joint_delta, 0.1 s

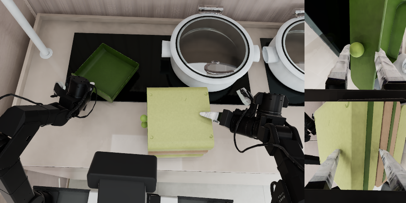R joints -4 83 -62 35 50 16, 287 -225 206, 35 73 -58, 5 -63 -77, 72. L joints -23 108 -50 -18 14 -84, 415 206 62, 70 -4 -71, 66 -36 66, 40. Camera 54 -50 885, 37 1 -93, 7 -100 2

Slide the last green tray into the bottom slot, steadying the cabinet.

L535441590449430563460
